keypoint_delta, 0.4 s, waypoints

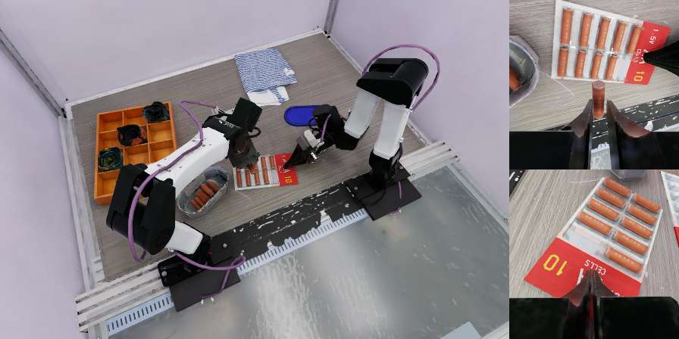R 105 852 522, -84 27 -46, -53 -24 81, 0. L -18 753 475, 10 89 45, 91 -26 32, 13. Camera 873, 0 86 51, 100 0 0

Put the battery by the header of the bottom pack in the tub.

R516516492503513502503516503 L438503475445510493473500492
